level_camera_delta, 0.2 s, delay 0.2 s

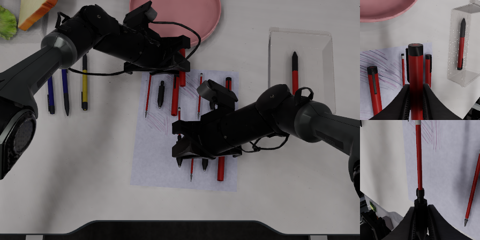R 6 799 261, -70 71 -7, 71 70 -4, 12. L 6 782 432, 70 71 7, 71 -70 -5, 12. Camera 864, 0 93 37, 100 0 0

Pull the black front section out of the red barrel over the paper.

R504498501508512499488 L513518494488510501488
